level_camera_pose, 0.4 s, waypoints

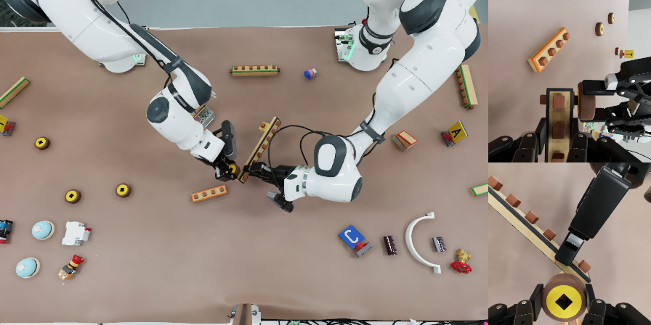R -55 913 313, 47 87 -14, 12 -22 -97, 52. L 1 924 316, -81 49 33, -47 -87 14, 31. Camera 1038, -2 94 35, 100 2 0
R486728328547587486512478403052 L500731329419549533453413514031

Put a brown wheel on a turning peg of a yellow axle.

R487731329547587486513477403011 L498728329418547533455412514000
